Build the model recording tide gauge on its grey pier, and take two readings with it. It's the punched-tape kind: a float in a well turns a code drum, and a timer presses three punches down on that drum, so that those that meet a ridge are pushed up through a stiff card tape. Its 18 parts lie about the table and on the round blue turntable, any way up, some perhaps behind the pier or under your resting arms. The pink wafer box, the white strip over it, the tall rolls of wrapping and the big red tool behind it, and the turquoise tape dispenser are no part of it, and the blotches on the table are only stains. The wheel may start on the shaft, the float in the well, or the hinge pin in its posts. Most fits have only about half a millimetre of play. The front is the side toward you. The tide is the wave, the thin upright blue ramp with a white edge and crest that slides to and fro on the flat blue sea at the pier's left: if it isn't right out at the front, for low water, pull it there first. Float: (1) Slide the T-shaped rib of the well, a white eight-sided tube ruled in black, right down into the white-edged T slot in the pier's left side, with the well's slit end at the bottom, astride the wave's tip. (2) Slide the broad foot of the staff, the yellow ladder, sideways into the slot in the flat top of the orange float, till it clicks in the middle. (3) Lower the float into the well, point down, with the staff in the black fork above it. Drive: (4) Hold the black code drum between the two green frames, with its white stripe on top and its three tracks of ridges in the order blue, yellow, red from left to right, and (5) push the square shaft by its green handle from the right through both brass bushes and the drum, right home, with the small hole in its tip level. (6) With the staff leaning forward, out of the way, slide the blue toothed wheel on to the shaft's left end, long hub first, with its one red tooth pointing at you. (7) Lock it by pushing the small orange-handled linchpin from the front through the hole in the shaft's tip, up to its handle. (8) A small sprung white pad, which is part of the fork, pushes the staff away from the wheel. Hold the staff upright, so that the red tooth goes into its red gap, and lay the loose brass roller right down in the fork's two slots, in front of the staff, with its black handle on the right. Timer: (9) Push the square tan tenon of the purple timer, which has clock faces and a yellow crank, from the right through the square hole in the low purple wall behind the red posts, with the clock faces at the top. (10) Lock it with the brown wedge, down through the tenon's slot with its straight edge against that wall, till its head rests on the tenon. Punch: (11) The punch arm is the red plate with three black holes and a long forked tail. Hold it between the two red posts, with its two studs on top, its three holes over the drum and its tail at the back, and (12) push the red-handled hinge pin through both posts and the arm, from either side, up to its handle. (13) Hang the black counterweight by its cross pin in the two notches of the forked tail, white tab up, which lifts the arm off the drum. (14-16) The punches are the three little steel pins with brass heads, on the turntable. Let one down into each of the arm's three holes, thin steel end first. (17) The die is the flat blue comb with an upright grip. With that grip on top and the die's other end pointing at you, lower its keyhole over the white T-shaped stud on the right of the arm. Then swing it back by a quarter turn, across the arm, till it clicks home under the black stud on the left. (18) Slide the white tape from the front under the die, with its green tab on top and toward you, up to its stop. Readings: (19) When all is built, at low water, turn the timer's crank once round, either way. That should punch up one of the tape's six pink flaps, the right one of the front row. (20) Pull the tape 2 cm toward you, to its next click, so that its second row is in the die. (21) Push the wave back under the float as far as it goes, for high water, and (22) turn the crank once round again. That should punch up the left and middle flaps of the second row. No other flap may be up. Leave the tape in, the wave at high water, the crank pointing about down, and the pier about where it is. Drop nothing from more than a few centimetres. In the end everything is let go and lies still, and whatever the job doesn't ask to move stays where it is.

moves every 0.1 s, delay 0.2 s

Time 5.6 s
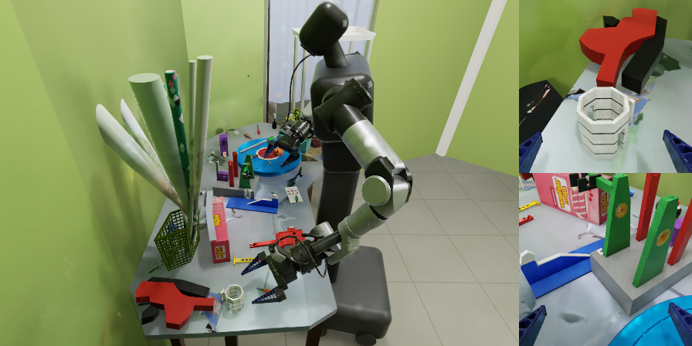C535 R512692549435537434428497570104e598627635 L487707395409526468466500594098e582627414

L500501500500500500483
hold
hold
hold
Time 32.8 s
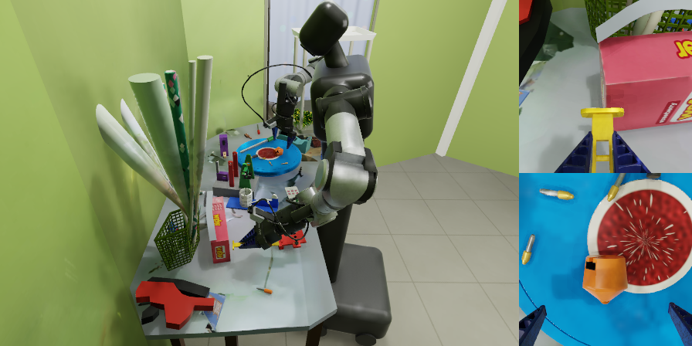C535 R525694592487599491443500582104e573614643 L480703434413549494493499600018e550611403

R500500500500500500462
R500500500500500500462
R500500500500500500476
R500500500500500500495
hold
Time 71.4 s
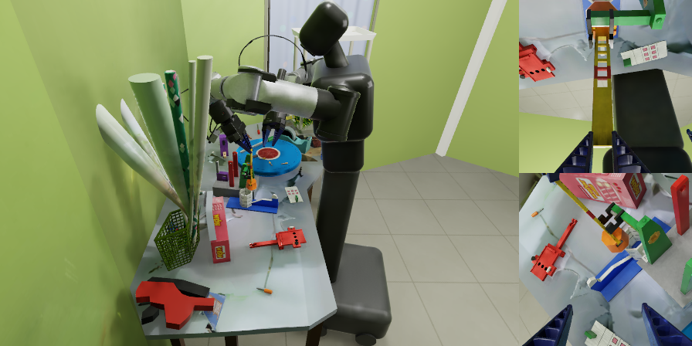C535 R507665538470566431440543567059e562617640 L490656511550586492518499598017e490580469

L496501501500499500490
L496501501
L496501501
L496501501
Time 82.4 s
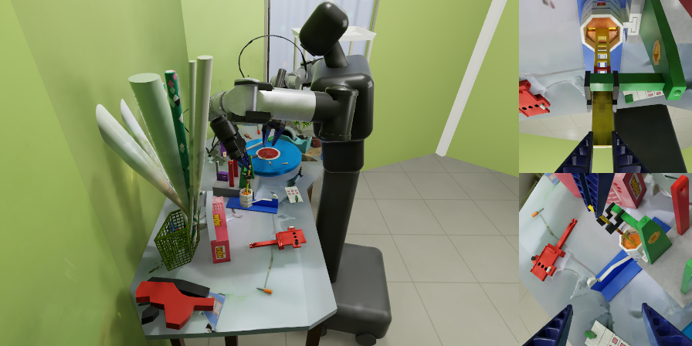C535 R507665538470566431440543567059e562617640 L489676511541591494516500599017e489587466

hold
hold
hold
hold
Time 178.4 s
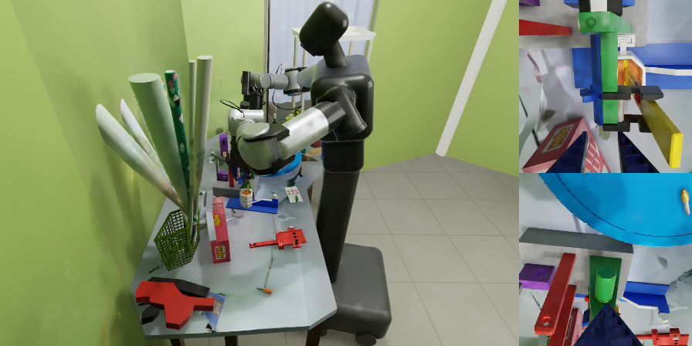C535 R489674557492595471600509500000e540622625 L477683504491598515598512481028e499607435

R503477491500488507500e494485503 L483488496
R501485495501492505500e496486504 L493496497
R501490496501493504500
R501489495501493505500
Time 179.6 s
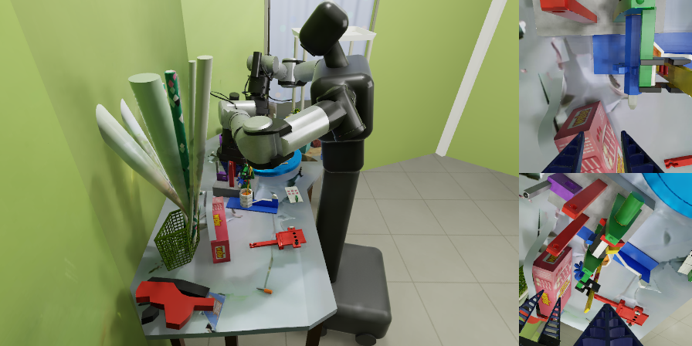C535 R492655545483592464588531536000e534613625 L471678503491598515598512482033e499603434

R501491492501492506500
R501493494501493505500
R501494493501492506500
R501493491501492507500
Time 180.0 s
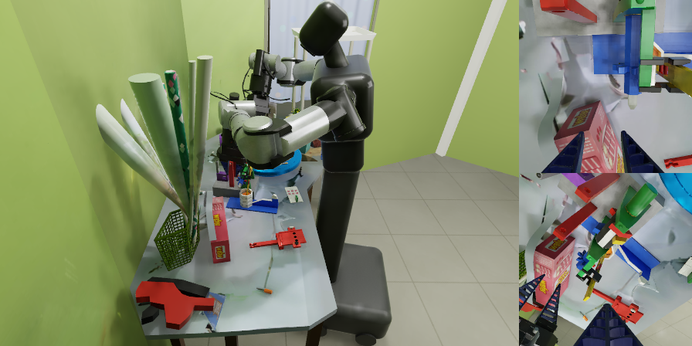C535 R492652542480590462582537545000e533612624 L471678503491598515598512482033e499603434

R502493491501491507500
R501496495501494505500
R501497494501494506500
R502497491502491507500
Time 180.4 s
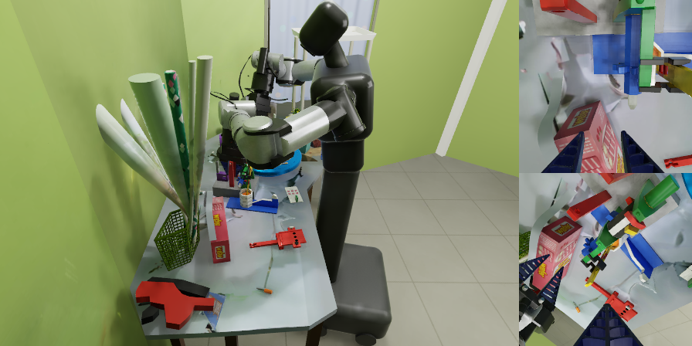C535 R493649537477589460573543554000e531612623 L471678503491598515598512482033e499603434

R502497490502490507500
R501499490502490508500
R502501489502490509500
R503501491502491508500
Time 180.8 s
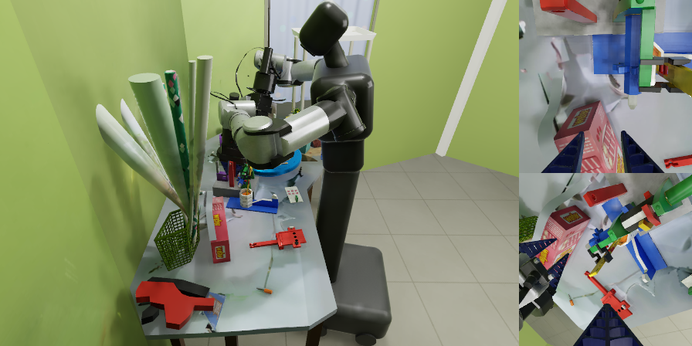C535 R494648532473587457559549564000e530612621 L471678503491598515598512482033e499603434

R502504493502492507500
R501506494502493507500
R502507494502493506500
R501506495502494505500
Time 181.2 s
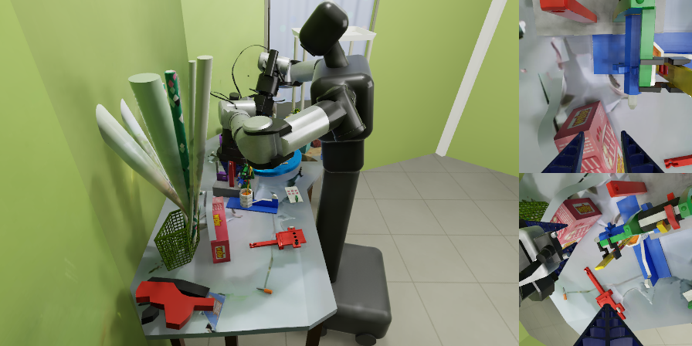C535 R495649528469584455545554571000e529612620 L471678503491598515598512482033e499603434

R500506498502495504500
R500507499501496503500
R500508500501497503500
R501508500502497503500
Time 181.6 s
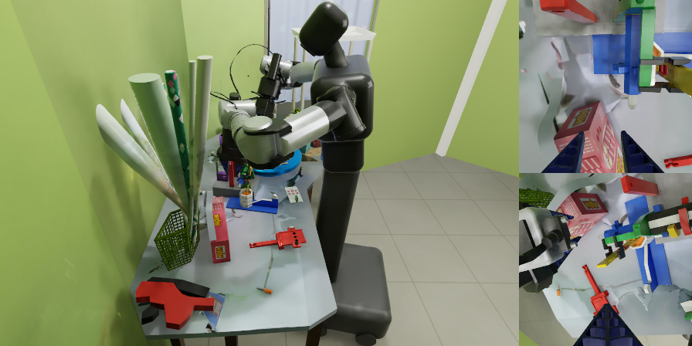C535 R495651526468583454535556575000e529614619 L471678503491598515598512482033e499603434

R501507500502497503500
R500506500501498503500
R500505501501498502500
R500504501
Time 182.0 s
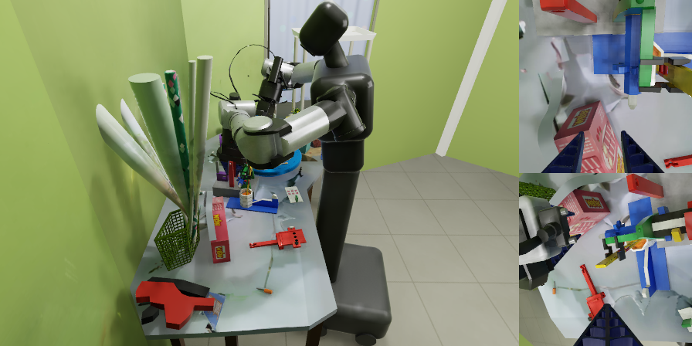C535 R496653524466582453529556577000e529615619 L471678503491598515598512482033e499603434

R499505501501499501500
R498505502
R499505503501500501500
R499505502
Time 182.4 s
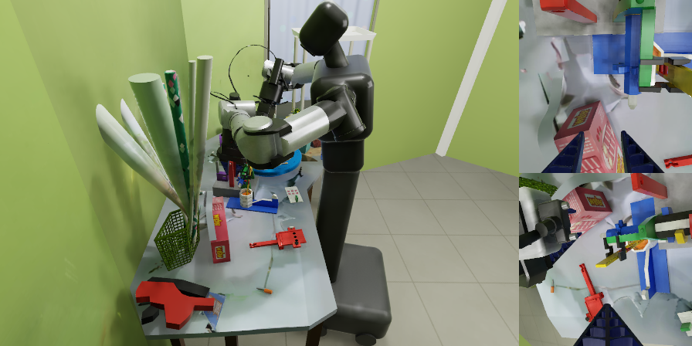C535 R496654524466581453527557578000e530616619 L471678503491598515598512482033e499603434

R499505502501499501500
R499505502501499502500
R499505503
R500506503501499501500
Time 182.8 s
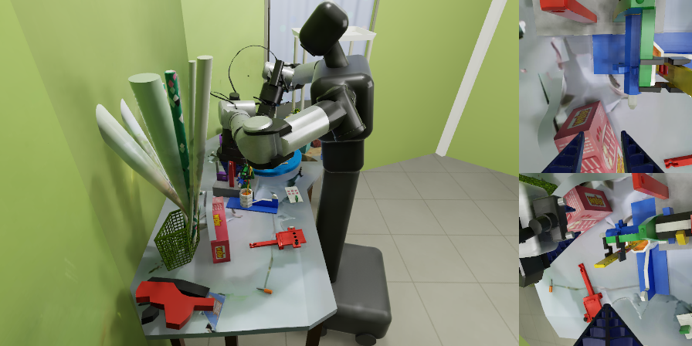C535 R496655523465581452524557578000e530617619 L471678503491598515598512482033e499603434

R499505503
R498505503502500501500
R498504503
R499503503
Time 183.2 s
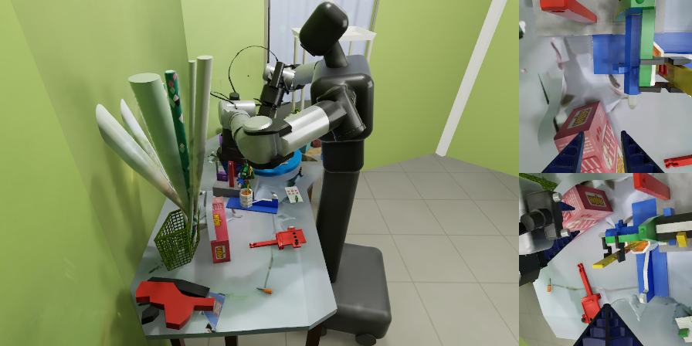C535 R496657523465581452523557579000e531618619 L471678503491598515598512482033e499603434

R498502503
R498502503
R498502503
R498502503
R499501503
R499501502
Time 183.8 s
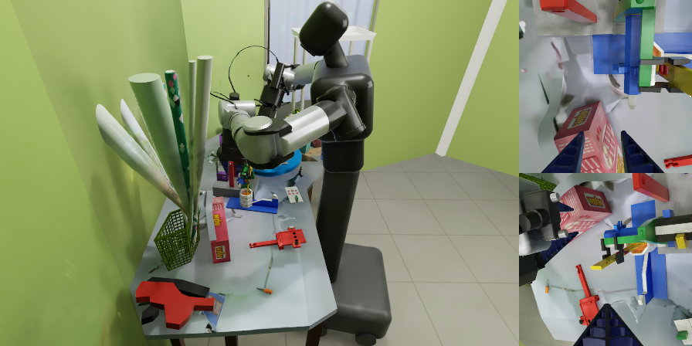C535 R496657523465581453522556580000e530618619 L471678503491598515598512482033e499603434

hold
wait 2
Le501502500
L501502501501499500500e502506498
L502504502503498499500e505513496
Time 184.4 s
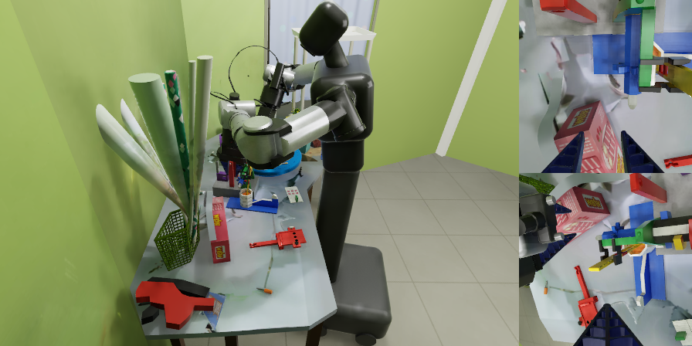C535 R496658524465581453523556580000e530618619 L471678502491599515598511482033e499604433

L504506500504496498500e509520493
L504507497505494498500e513525490
L504509493506492497500e517528488
L503510488506490497500e522530487
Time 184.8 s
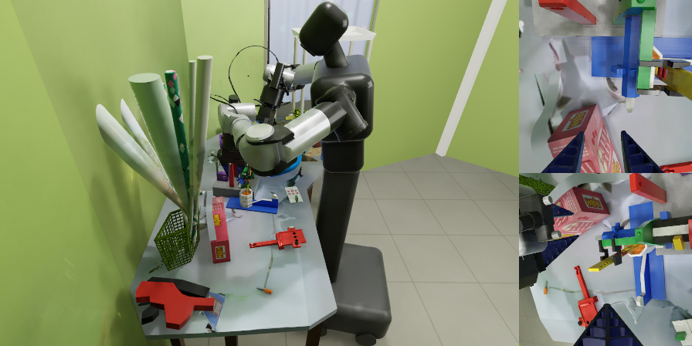C535 R496658524465581453523556580000e530618619 L472680502492598519599510488033e503611431

L502511481505488497500e526531486
L501513474504486497500e530530485
L501514465503484497500e534527484
L503514458502482497500e538524484
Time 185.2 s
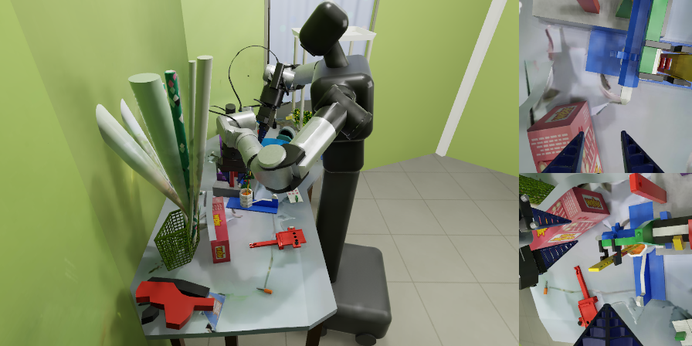C535 R496658524465581453523556580000e530618619 L473684494492597525600507506033e513622425

L505514452500481498500e539521485
L508514449499482498500e539517486
L510513449498483497500e537512488
L511511451497484498500e533509490
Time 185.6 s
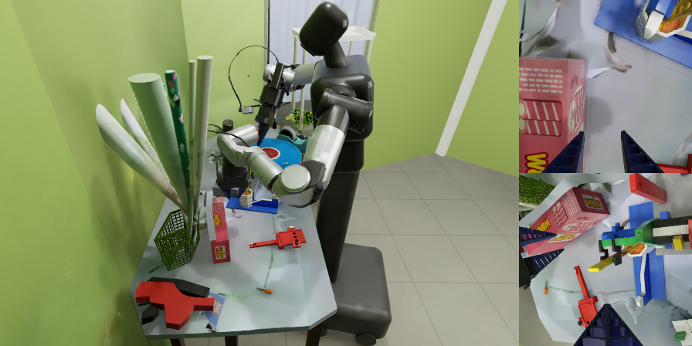C535 R496658524465581453523556580000e530618619 L475690475489597523595503531033e528631419

L511508458497487498500e528506492
L510505468497490498500e521503495
L505503480498494499500e512502497
L502501492e506501499
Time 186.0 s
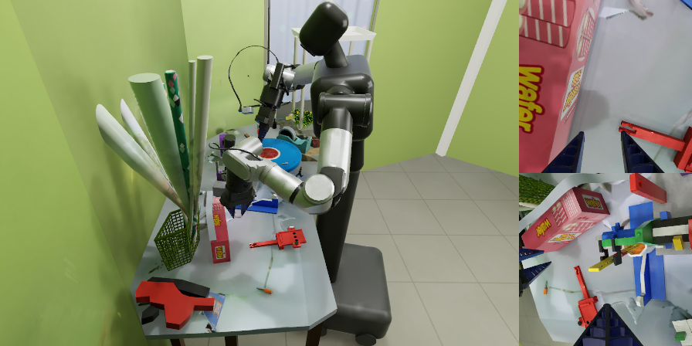C535 R496658524465581453523556580000e530618619 L479694457489598516588502548033e539634416

L501501498
hold
hold
hold
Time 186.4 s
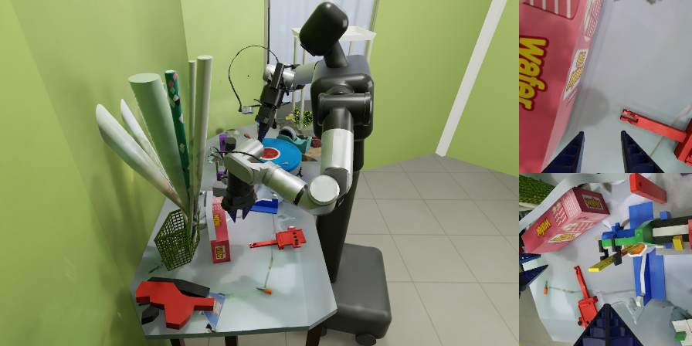C535 R496658524465581453523556580000e530618619 L480694456489598516587502550033e543635415

hold
L500503496501497500500e506502500
L503510485504490500500e520507500
L509521468508481500500e539512501
L519529446508473500500e555512503
L533532424505467499500e564508506
L548530409501465499500e567501509
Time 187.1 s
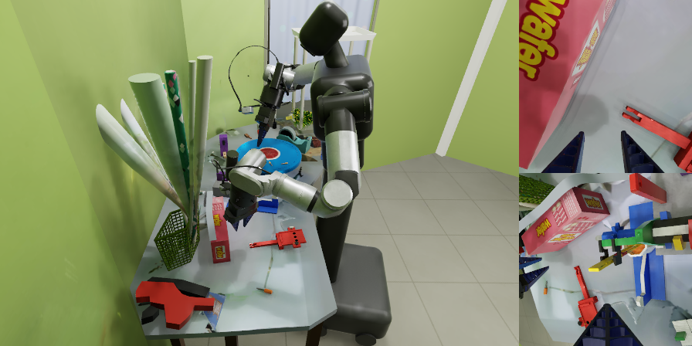C535 R496658524465581453523556580000e530618619 L483701444483596522572497569033e556637416

L558523405498467500500e564494511
L558514418496473500500e552491510
L542507447496482499500e532492507
L518502479498493499500e512497503
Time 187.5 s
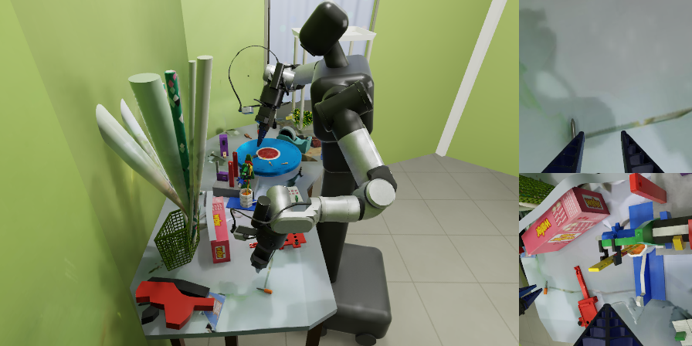C535 R496658524465581453523556580000e530618619 L504711407475596511535499594033e578638419

L503500495
hold
hold
hold
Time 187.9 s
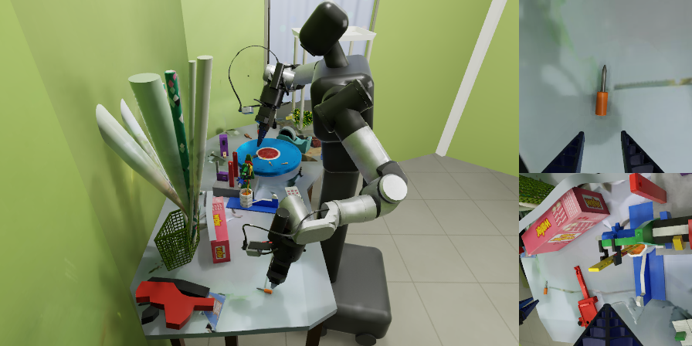C535 R496658524465581453523556580000e530618619 L509711402476597507529500596033e583636421

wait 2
L500501500500502500500
L499503500500504500500
L498503500501504500500
L497503500501504500500
L498503500500504500500
L498503500500505500500
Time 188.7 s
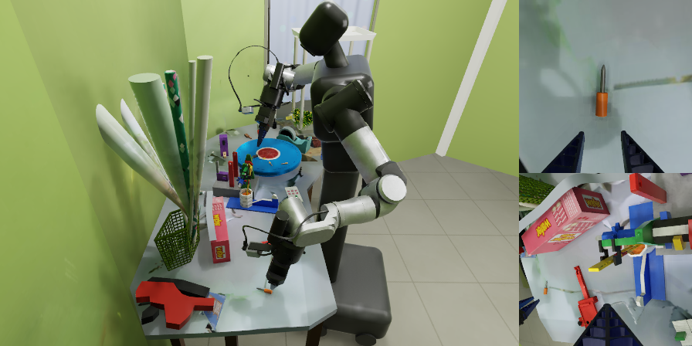C535 R496658524465581453523556580000e530618619 L508713402476597509534499594033e583636420

L498503500500505500500
L498503500
L498503501
L498503501
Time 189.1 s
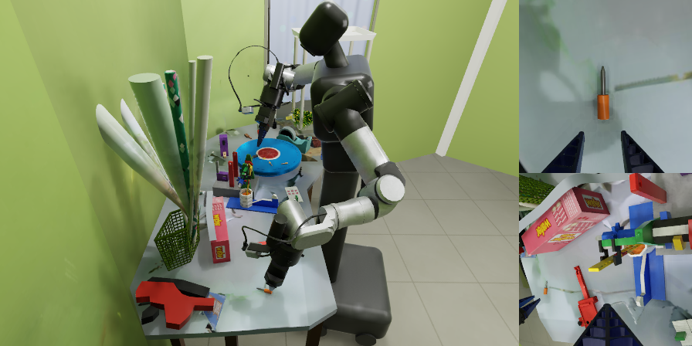C535 R496658524465581453523556580000e530618619 L508714402477597510539499592033e581636420

L498503501
L499503500
L499504500
L499504500
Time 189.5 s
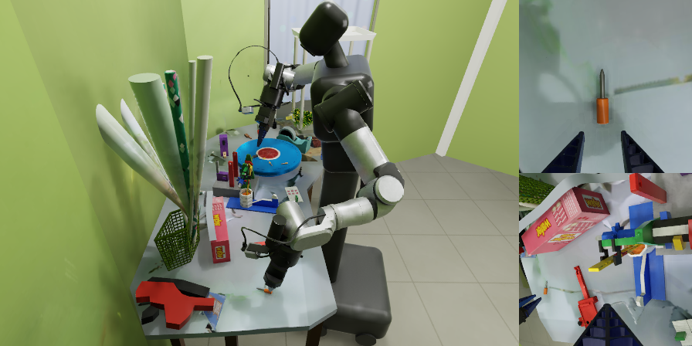C535 R496658524465581453523556580000e530618619 L507715402477597510539499592033e581637420

L499504501
L499504501
L499504501
L499503501
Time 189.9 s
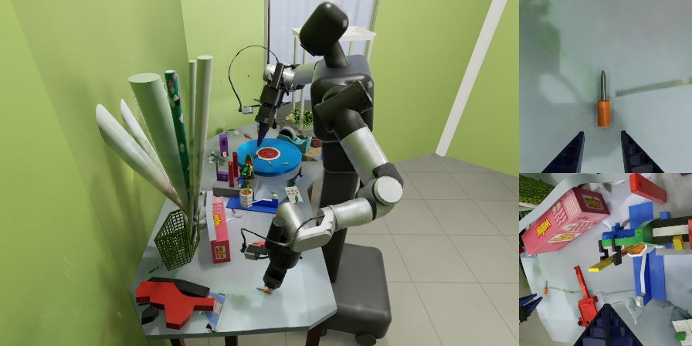C535 R496658524465581453523556580000e530618619 L507716402477597510539499592033e580637420

L499503501
L499503501
L499504501
L499504501
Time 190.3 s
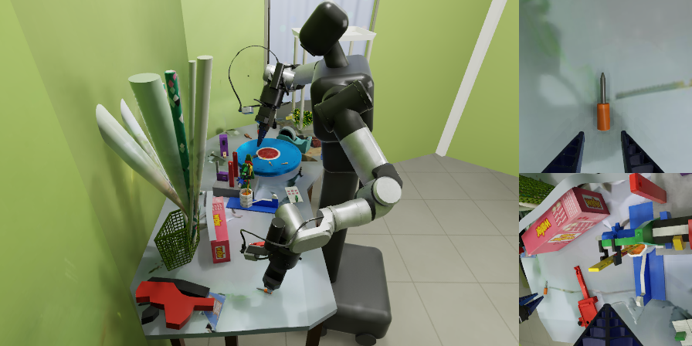C535 R496658524465581453523556580000e530618619 L507717402477597510539499592033e580638420

L499504501
L499504501
L499504501
L499504501
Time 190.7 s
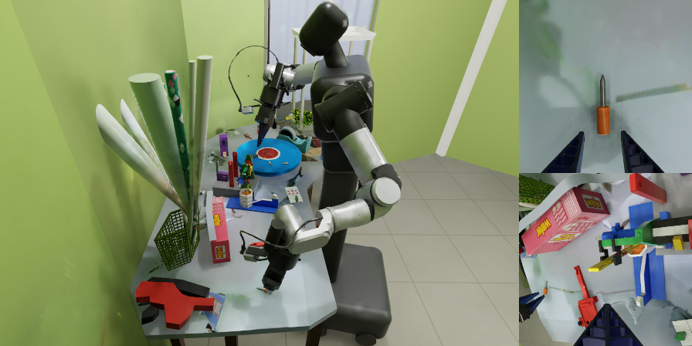C535 R496658524465581453523556580000e530618619 L506718402477597510539499592033e579638420

L499504501
L500504501
L499504501
L499504500
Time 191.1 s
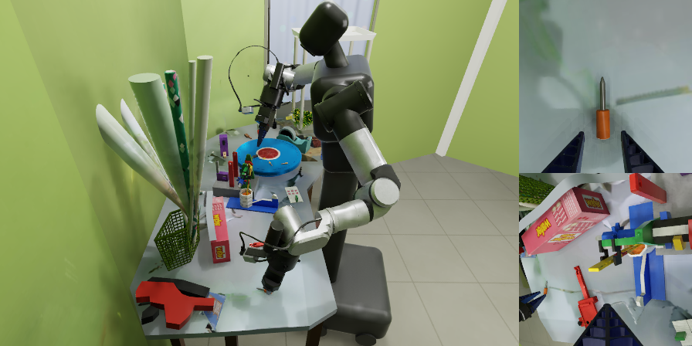C535 R496658524465581453523556580000e530618619 L506720403477597510539499592033e579639421

L499504501
L500503501
L499503501
L499503500
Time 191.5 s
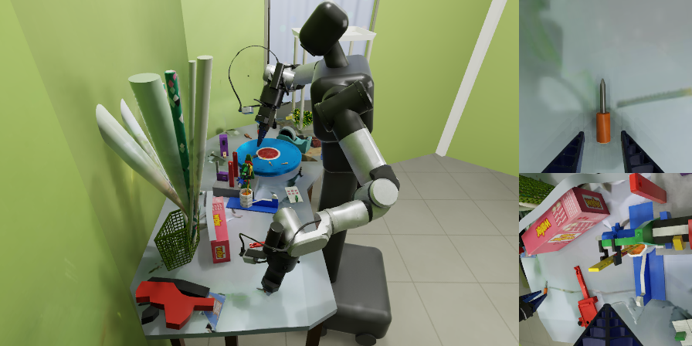C535 R496658524465581453523556580000e530618619 L506721403477597510539499592033e579639421

L499504501
L500503501
L500503501
L500502500
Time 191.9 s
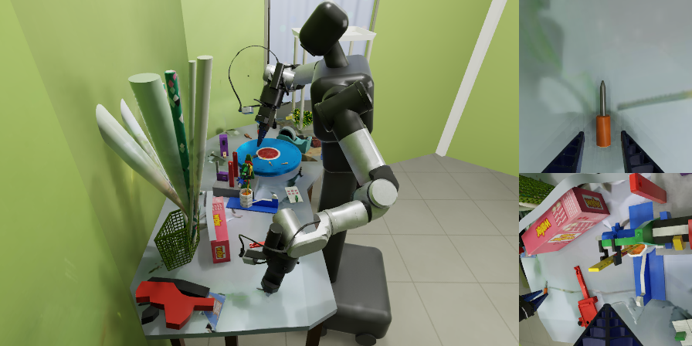C535 R496658524465581453523556580000e530618619 L506722403477597510539499592033e578640421

L500502500
hold
hold
hold
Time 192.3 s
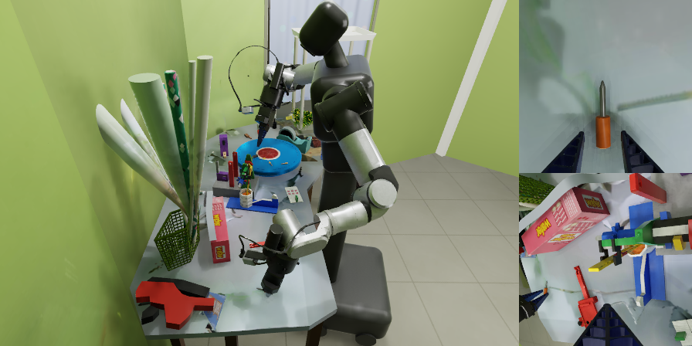C535 R496658524465581453523556580000e530618619 L506723403477597510539499592033e578640421

hold
L500501501500500500467
L500500500500500500467
L500500500500500500481
L500500500500500500490
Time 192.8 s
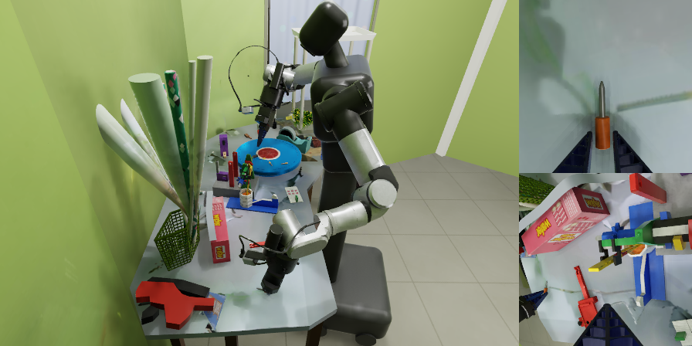C535 R496658524465581453523556580000e530618619 L506723403477597510539499592011e578640421

L500500500500500500490
L500500500500500500490
L500491500
L500481500
L499470499
L500464499
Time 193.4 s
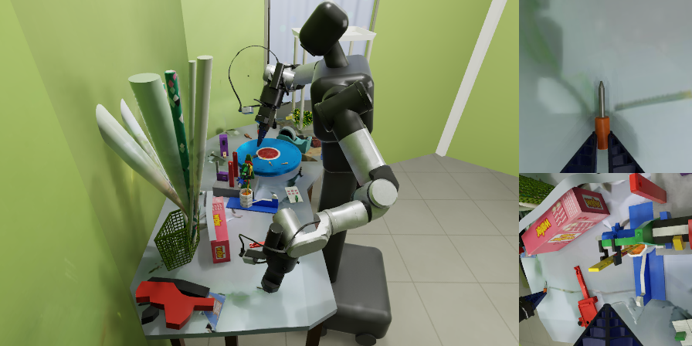C535 R496658524465581453523556580000e530618619 L506719403477597511539499592011e579638420

L500462498
L500462498
L500478499
L500493499
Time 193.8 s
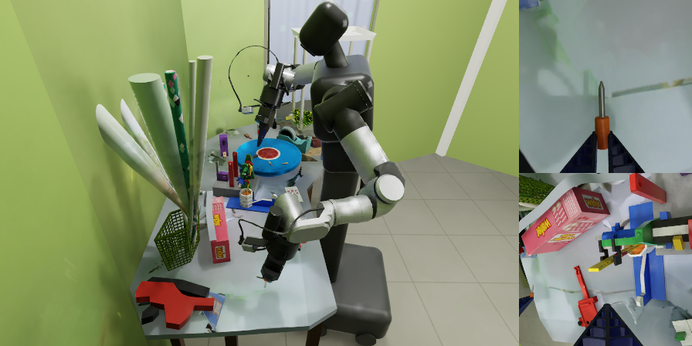C535 R496658524465581453523556580000e530618619 L505705403477597511539499592011e580634418

hold
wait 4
L497500504501500500490e499500500
L489502517504499501490e495502499
L477503536507499503490e490504499
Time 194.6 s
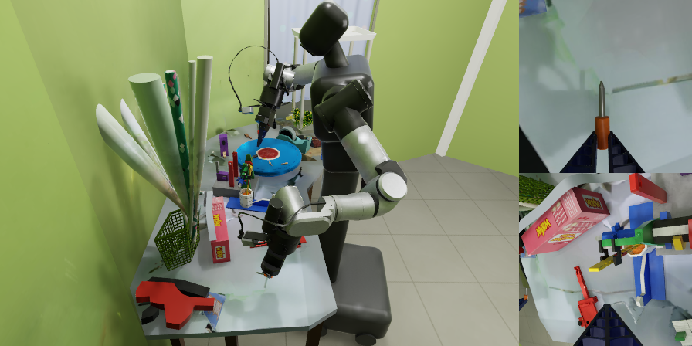C535 R496658524465581453523556580000e531618619 L505703403477597511539499592011e580633416

L468503553510499504490e486505499
L465502568513499504490e482506498
L466500580516498503490e479507499
L471497588519498501490e477507499
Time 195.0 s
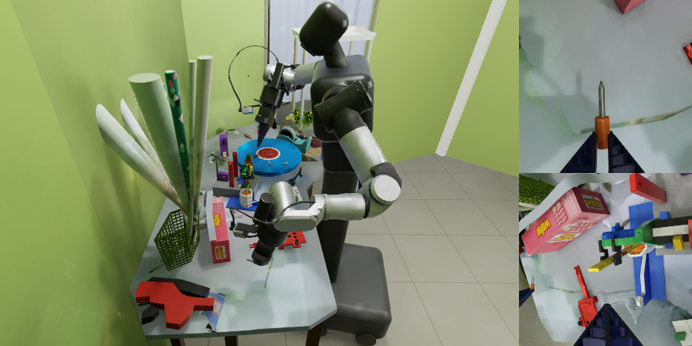C535 R496658524465581453523556580000e531618619 L494704423472593524535487593011e575635416

L478492593520498499490e475506499
L488489595520498496490e475505499
L498486593520499494490e475504500
L506484586519498492490e477503500
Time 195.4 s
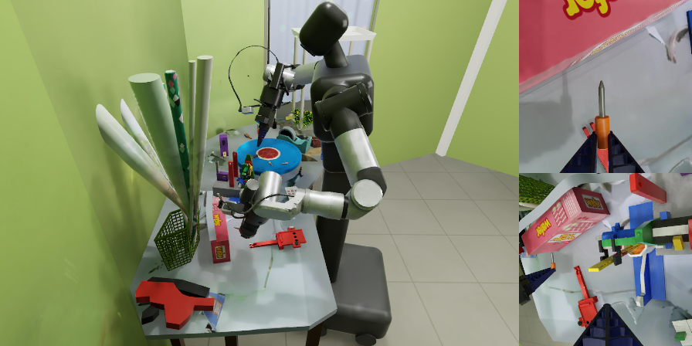C535 R496658524465581453523556580000e531618619 L485701461472583548529460587011e566637416

L512484575516498490490e479502501
L516484564514500490490e480502501
L516486551512500491490e484501501
L514490536508500492490e488500500
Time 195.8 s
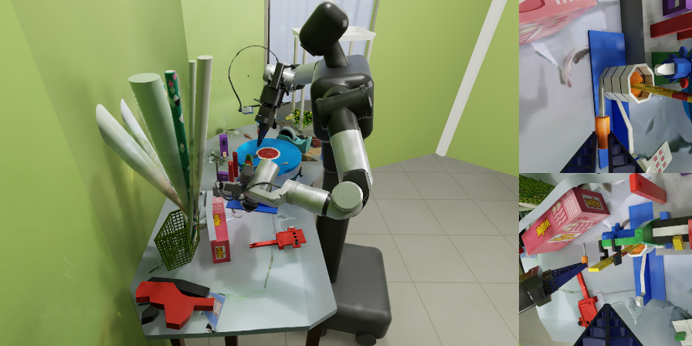C535 R496658524465581453523556580000e531618619 L489694493481572567518436575011e558638416

L509494521504500495490e492500500
L503497508e497500500
L500499502
hold
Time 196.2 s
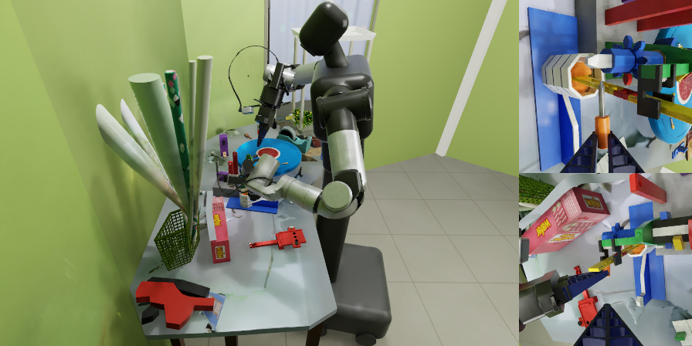C535 R496658524465581453523556580000e531618619 L493692503486568572512429570011e554638416

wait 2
L500500501501498503490
L501501501502497505490
L502502500501498502490
hold
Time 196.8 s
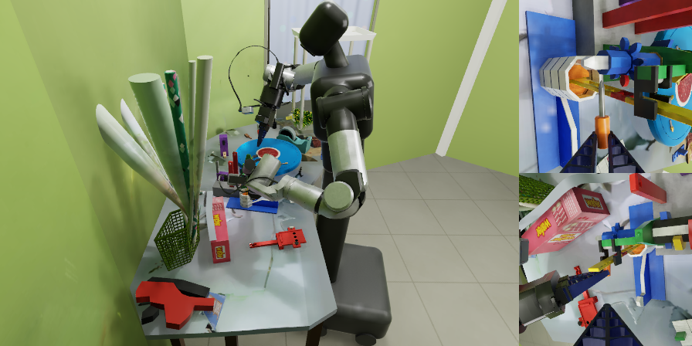C535 R496658524465581453523556580000e531618619 L493692503482567572513429569011e556638416

hold
hold
L498500500501499501490
L497499500
L497500500501498501490
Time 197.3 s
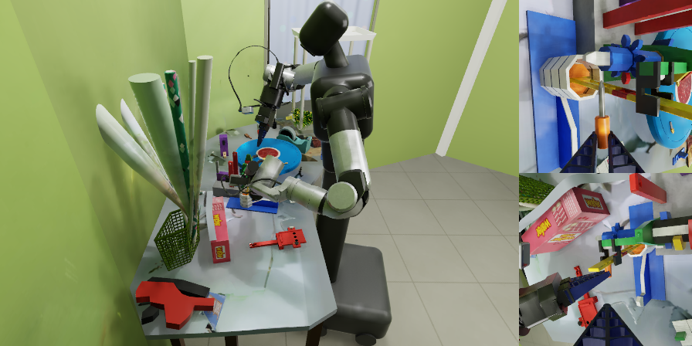C535 R496658524465581453523556580000e531618619 L493692503481566573513428569011e558638416

L497500500
L497501500
L496500500
L496500500
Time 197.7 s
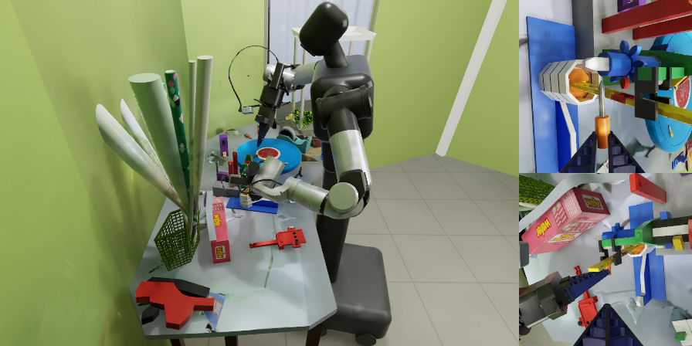C535 R496658524465581453523556580000e531618619 L492692503480566573513428568011e558639416

L498500501
L498500501
L498501501
L497501501
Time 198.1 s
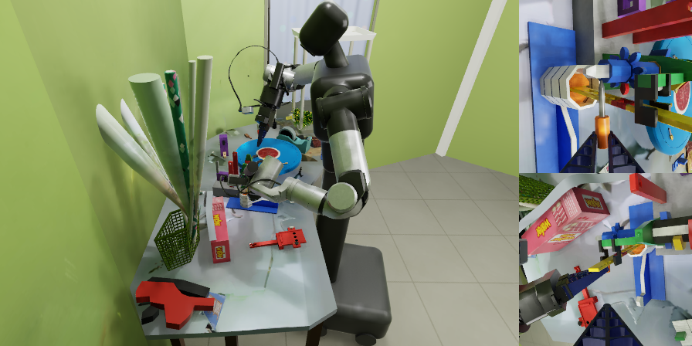C535 R496658524465581453523556580000e531618619 L491692503479565573513428568011e557639417

L498501501
L498500501
L500500500
hold
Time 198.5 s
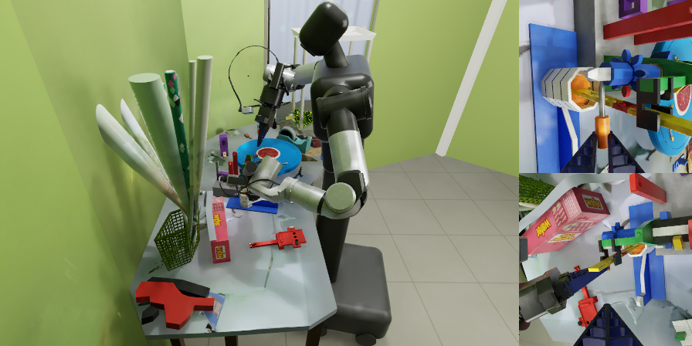C535 R496658524465581453523556580000e531618619 L490692503480566573513428569011e557639417

hold
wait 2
L501500500
L502500500
L503500500
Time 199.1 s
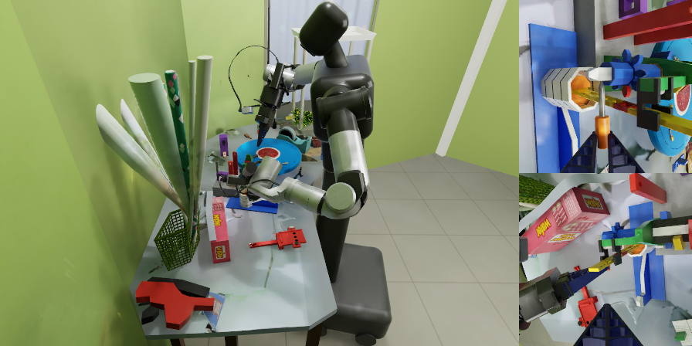C535 R496658524465581453523556580000e531618619 L490692503479565573513428568011e557639417

L503500500
hold
hold
hold
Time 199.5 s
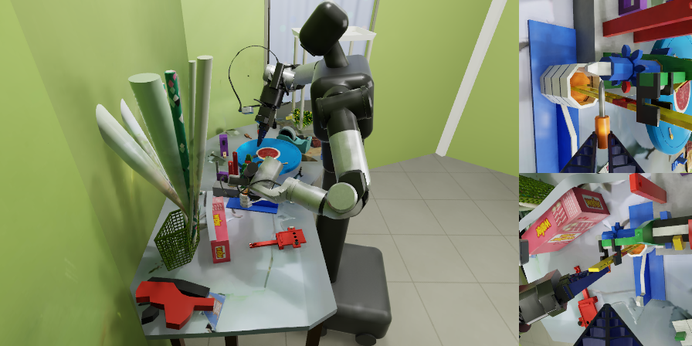C535 R496658524465581453523556580000e531618619 L491692503480565573512428568011e558639417

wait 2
L500500501500499501490
L499500501
L499500501
L497500501
L497501501
